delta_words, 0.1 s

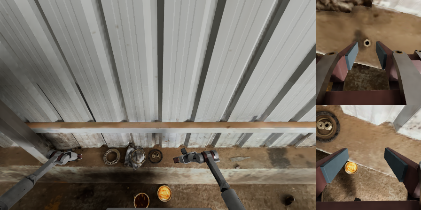R 144 946 447, -13 89 44, 94 -2 34, 67. L -569 1002 464, -9 93 36, 96 -1 27, 36. Base. Camera 1037, -1 71 70, 100 1 0

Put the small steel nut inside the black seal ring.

R right 0 tipaway 0 close 1 L left 1 down 3 away 2 tipaway 0 close 6
